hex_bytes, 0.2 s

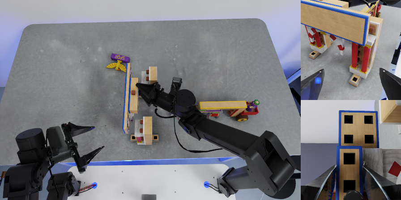R -46 613 323, -87 -1 50, -1 100 0, 31. L -184 633 142, 80 39 46, 50 -1 -87, 74. Camera 847, 0 91 41, 100 0 0

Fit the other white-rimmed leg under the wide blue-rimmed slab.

80581C7FB800800800FFF8028067FE806800805269
